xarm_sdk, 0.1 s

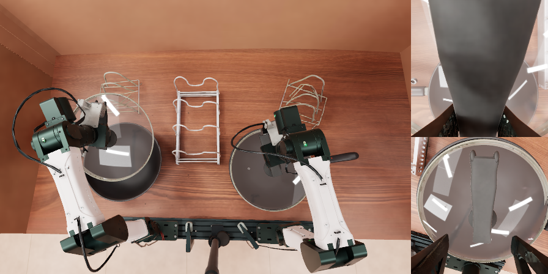R 273 -185 230, 6 4 -100, 34 -94 -2, 62. L 328 372 263, 30 -1 -96, -9 -100 -2, 34. Camera 151 0 1019, 22 5 -98, 2 -100 -5
right.set_servo_cartesian([272.9, -185.4, 230.0, -178.9, -3.9, 19.9])
right.set_gripper_position(577)
left.set_servo_cartesian([328.5, 371.8, 263.1, -178.9, -17.2, -5.7])
left.set_gripper_position(320)

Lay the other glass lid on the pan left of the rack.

right.set_servo_cartesian([277.2, -185.6, 235.0, -179.3, -5.4, 21.0])
right.set_gripper_position(582)
left.set_servo_cartesian([294.4, 355.7, 216.6, -183.2, -3.4, -7.9])
left.set_gripper_position(0)
